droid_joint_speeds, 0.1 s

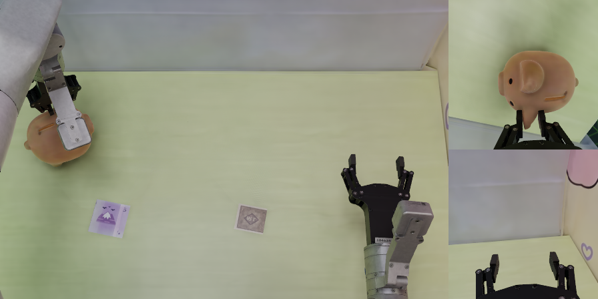R joints -33 16 -15 -122 8 3 -23, 402 -191 175, 99 -3 -14, -3 -100 -1, 70. L joints -90 25 127 -38 -2 -51 -63, 529 355 108, -7 14 -99, -47 87 16, 22. Camera 157 52 1027, 30 0 -95, 1 -100 0

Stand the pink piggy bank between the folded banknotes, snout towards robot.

[0.00, 0.00, 0.00, 0.00, 0.00, 0.00, 0.00, 0.00, -0.09, 0.04, 0.00, -0.08, -0.09, -0.01, -0.10, 1.00]
